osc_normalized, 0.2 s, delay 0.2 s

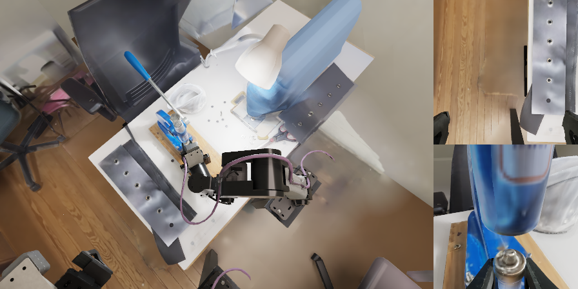R 386 -91 80, 92 -37 -11, -37 -93 0, 21. L 278 277 313, 49 1 -87, 1 -100 -1, 90. Camera 155 1 762, 22 -23 -95, -73 -68 0

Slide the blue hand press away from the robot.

[0.072, 0.008, 0.000, 0.001, 0.007, -0.008, 1.00, 0.000, 0.000, 0.000, 0.000, 0.000, 0.000, -1.00]
